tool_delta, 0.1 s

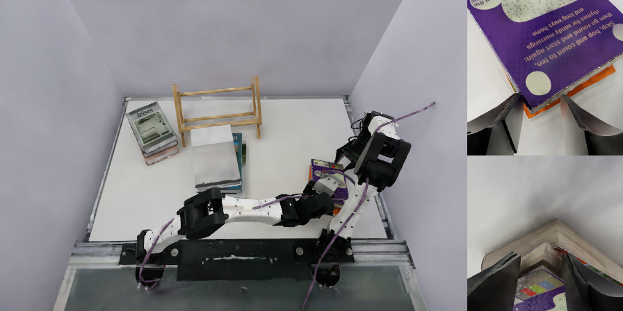R 441 908 504, -10 99 -7, 58 0 -82, 37. L 296 856 338, 60 50 62, 74 -7 -67, 37. Camera 956, 0 85 52, 100 0 0

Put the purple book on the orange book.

R474514489496490497499 L527493507502508497499
